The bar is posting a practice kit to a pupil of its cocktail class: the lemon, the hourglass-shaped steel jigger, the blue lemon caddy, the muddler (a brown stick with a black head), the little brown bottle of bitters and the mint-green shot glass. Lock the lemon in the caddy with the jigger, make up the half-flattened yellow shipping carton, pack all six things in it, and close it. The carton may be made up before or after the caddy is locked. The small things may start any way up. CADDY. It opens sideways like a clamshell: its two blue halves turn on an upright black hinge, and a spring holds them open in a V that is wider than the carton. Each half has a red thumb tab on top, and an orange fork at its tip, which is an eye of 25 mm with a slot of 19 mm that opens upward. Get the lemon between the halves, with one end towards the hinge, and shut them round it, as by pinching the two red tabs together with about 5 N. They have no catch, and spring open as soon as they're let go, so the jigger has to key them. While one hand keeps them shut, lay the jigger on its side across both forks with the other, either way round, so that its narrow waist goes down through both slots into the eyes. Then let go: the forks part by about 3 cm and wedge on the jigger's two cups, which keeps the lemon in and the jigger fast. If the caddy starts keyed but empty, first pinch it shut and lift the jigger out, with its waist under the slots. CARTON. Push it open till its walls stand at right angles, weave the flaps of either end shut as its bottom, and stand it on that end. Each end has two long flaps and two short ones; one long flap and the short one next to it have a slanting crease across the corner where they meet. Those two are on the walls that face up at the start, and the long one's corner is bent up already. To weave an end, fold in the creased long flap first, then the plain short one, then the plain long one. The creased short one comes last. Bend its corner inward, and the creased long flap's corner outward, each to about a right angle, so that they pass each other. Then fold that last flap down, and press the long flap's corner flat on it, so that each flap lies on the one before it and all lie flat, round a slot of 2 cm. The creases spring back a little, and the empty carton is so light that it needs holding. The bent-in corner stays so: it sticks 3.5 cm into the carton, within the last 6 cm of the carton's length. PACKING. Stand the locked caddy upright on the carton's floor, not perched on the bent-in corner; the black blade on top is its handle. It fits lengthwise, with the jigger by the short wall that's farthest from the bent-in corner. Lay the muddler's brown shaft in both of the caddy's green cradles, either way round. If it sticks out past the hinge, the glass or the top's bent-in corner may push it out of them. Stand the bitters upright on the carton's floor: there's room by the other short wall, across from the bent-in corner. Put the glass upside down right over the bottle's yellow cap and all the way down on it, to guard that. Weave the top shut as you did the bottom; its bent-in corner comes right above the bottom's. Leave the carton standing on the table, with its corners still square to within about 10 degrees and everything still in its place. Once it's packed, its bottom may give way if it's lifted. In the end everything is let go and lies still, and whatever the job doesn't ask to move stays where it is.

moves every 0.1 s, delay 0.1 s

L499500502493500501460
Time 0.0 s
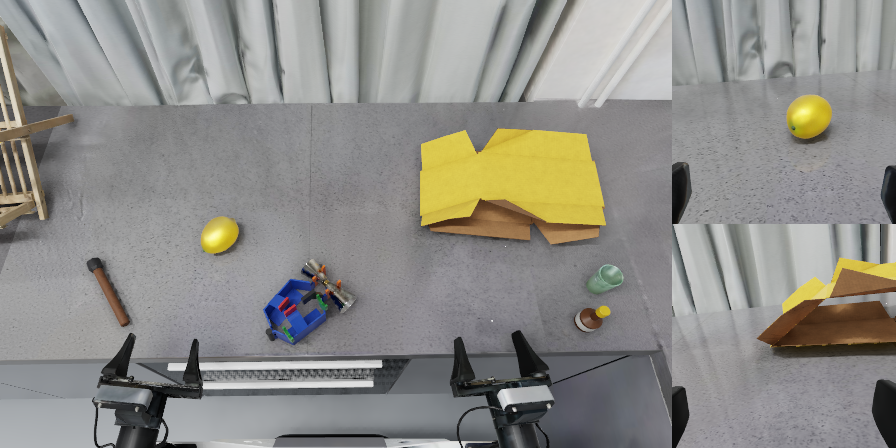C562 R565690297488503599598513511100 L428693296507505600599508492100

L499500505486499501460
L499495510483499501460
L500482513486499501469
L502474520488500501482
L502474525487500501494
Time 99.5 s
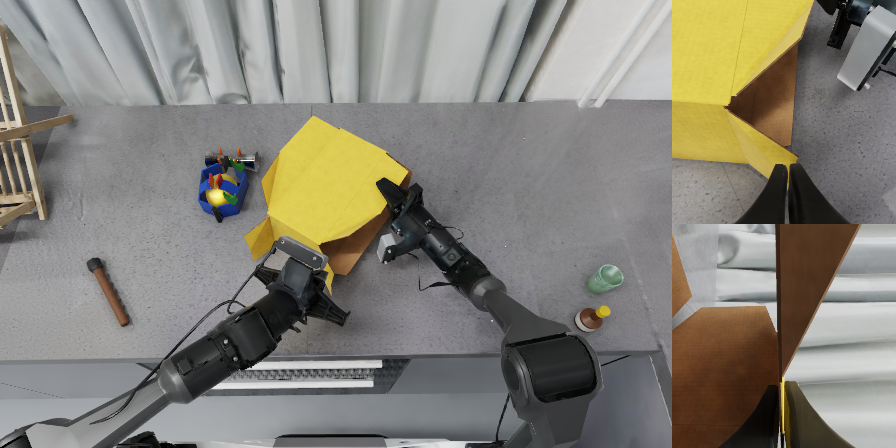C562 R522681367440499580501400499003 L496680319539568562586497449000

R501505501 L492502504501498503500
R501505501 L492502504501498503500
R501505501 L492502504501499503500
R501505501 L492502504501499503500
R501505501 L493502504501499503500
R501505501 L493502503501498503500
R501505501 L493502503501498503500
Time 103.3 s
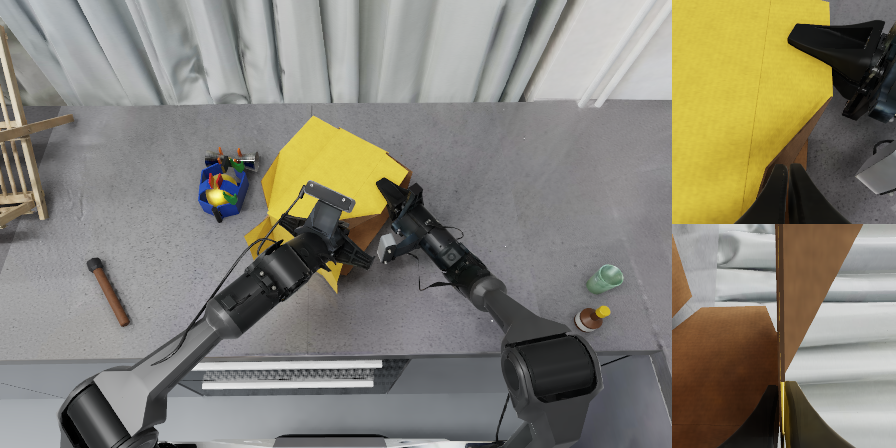C562 R522681367440499580501400499003 L505674340536569563587500451000

R501504501 L487478513
R501504501 L485465519501497501500
R501504501 L481471535500497501500
R501504501 L478484546
R501504501 L478496551499500501500
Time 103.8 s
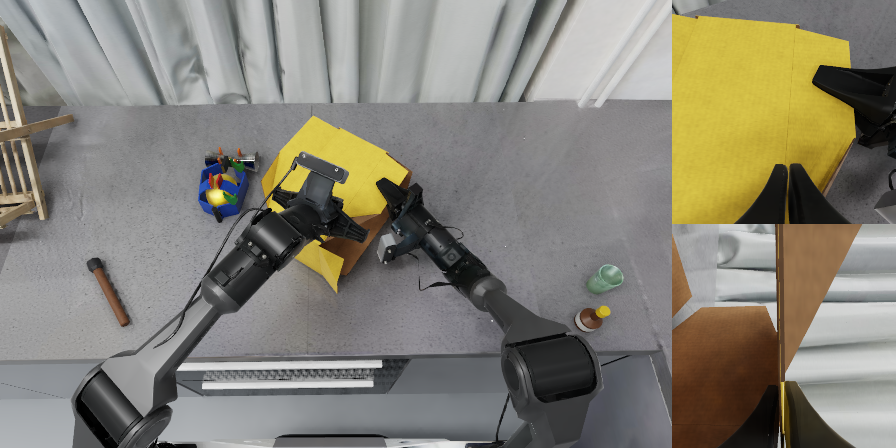C562 R522681367440499580501400499003 L501667352535569563588499452000

R501504501 L480499551500501501500
R501504501 L484495541502502500500
R501505501 L487490531503502499500
R501504501 L492491515503502498500
R501504501 L494495504503501498500
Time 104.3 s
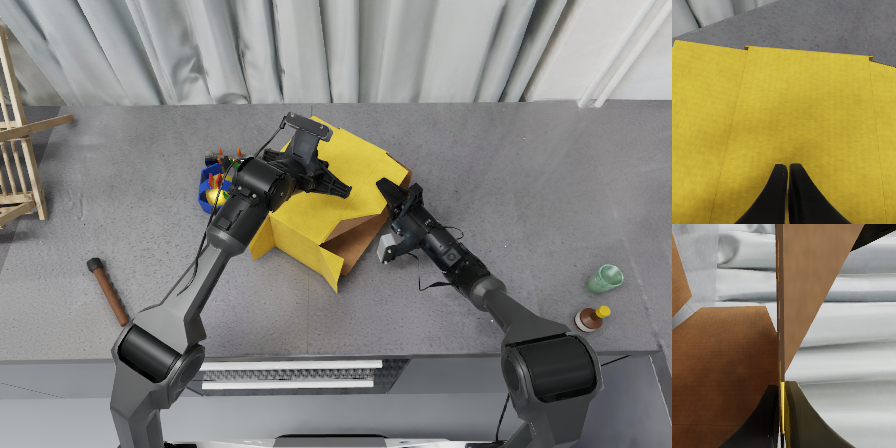C562 R522681367440499580501400499003 L496672371535571561587500451000

R501504501 L496498499503501498500
R501504501 L496500498503500498500
R501504501 L496498497503500497500
R501504501 L496496497504499497500
R501504501 L496495497504499497500
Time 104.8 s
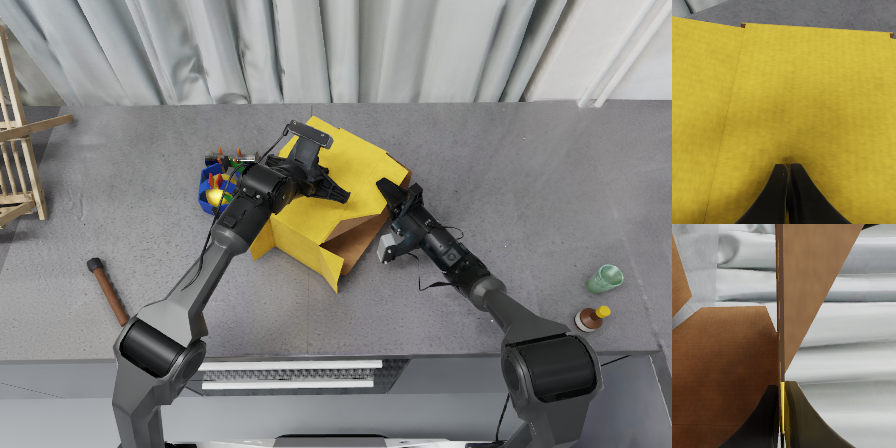C562 R522681367440499580501400499003 L496680371535572560586500449000

R501504501 L496497497504499497500
R501504501 L496502496502500498500
R501504501 L496508496
R501504501 L495507495
R501504501 L494507494
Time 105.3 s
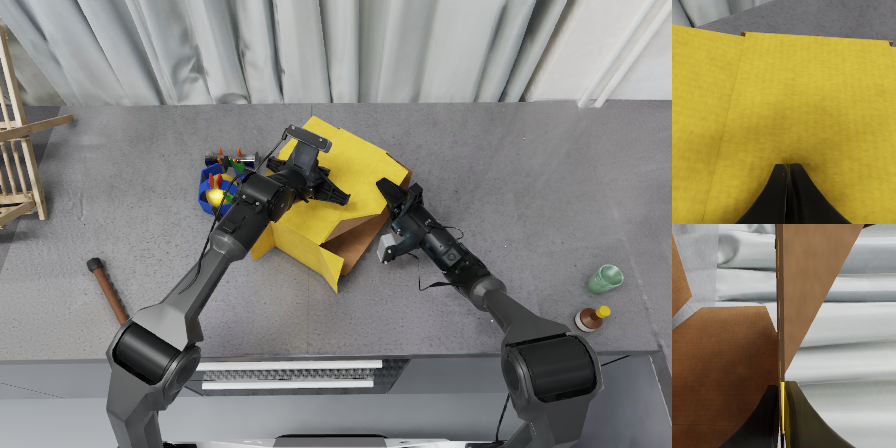C562 R522681367440499580501400499003 L497681372537567564586501449000

R501504501 L494507493
R501504501 L494507493497499501500
R501504501 L494507493497499501500
R501504501 L494507493497499501500
R501504501 L494507493496499501500
